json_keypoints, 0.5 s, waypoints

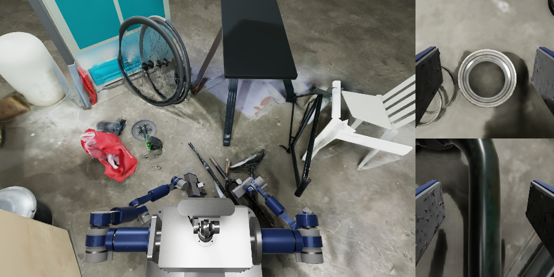R 442 -234 61, 43 4 -90, 57 -79 24, 56. L 422 10 28, 14 -53 -84, -97 -24 0, 63. Camera -142 3 1584, 53 -1 -85, 1 -100 2
{"right": {"points": [390.3, -239.4, 169.4, 420.2, -204.2, 52.2, 463.9, -264.2, 70.2]}, "left": {"points": [405.4, 73.8, 128.2, 381.5, -0.2, 27.8, 462.1, 20.1, 28.1]}}

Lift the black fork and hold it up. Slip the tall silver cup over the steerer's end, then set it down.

{"right": {"points": [389.7, -244.2, 163.7, 432.5, -227.5, 52.0, 448.8, -250.1, 58.5]}, "left": {"points": [404.2, 73.5, 124.2, 401.1, 4.7, 23.9, 439.7, 14.4, 23.9]}}
